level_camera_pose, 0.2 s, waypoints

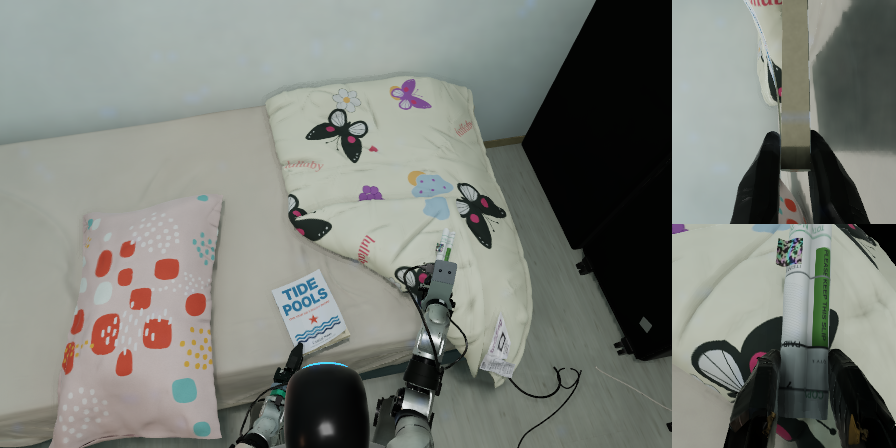R 245 1082 458, 21 51 84, 97 0 -24, 27. L -95 1171 308, 31 14 94, -3 99 -14, 15. Camera 1248, 0 87 49, 100 0 0
R561770365521551584597500476027 L476793327531514594497599486015

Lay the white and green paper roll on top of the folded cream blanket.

R561769365521549585597500476017 L478792327532513594496599487000
